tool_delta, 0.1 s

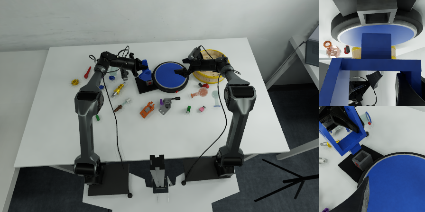R 105 789 655, -82 46 34, 47 21 86, 100. L -91 800 664, 83 51 23, -23 -6 97, 9. Camera 924, -1 89 46, 100 1 0

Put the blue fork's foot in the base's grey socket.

L503507509498499493491
